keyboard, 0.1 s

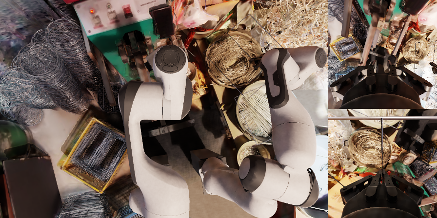R 447 956 345, -29 91 30, -76 -3 -65, 5. L 22 747 175, 3 100 6, 82 -5 56, 36. Camera 1752, 0 99 10, 100 0 0

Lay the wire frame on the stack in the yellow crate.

R> a5 r9 s5 q1 x5 L> d1 f1 s1 q2
